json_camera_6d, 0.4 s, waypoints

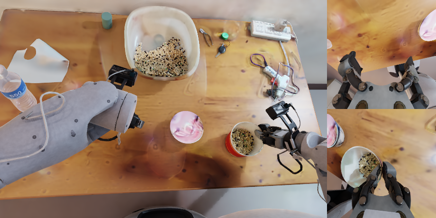R 323 79 881, -55 -15 82, 82 -31 48, 5. L -123 24 724, -7 11 99, 95 30 4, 120. Camera 855, 14 -35 -93
{"right": {"position": [0.323, 0.079, 0.881], "rotation": [-0.182, -0.939, -0.293, 0.818, -0.310, 0.484], "gripper": 0.005}, "left": {"position": [-0.123, 0.024, 0.724], "rotation": [0.292, -0.948, 0.127, 0.954, 0.299, 0.037], "gripper": 0.120}}

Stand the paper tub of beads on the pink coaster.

{"right": {"position": [0.320, 0.055, 0.825], "rotation": [-0.182, -0.938, -0.294, 0.817, -0.311, 0.486], "gripper": 0.003}, "left": {"position": [-0.124, 0.024, 0.724], "rotation": [0.293, -0.948, 0.127, 0.953, 0.299, 0.037], "gripper": 0.121}}
